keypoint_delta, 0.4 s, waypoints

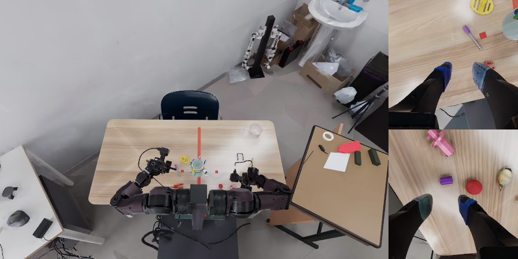R 296 1280 380, -4 100 1, 21 0 98, 32. L -160 1152 460, 12 91 40, 96 0 -30, 26. Camera 1337, 0 86 51, 100 0 0

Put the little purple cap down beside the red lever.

R499544500503500493508500501 L500500500504500499496500501
